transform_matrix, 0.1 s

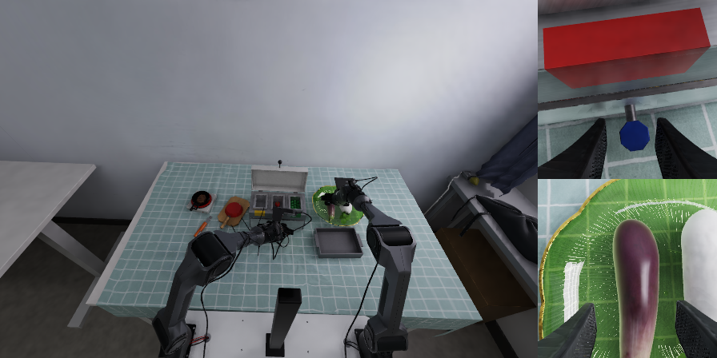R 523 -265 83, 49 -1 -87, -1 -100 0, 55. L 394 -3 46, 57 -8 -82, -16 -99 -1, 34. Camera -110 38 865, 70 0 -71, 2 -100 2
right matrix: 0.869 -0.015 0.494 0.523 -0.012 -1.000 -0.008 -0.265 0.494 0.000 -0.869 0.083; gripper: 0.055
left matrix: 0.808 -0.159 0.567 0.394 -0.136 -0.987 -0.083 -0.003 0.573 -0.010 -0.820 0.046; gripper: 0.034

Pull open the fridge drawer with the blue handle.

right matrix: 0.868 -0.011 0.497 0.523 -0.010 -1.000 -0.004 -0.263 0.497 -0.002 -0.868 0.085; gripper: 0.056
left matrix: 0.804 -0.159 0.573 0.396 -0.135 -0.987 -0.085 -0.005 0.579 -0.009 -0.815 0.048; gripper: 0.020
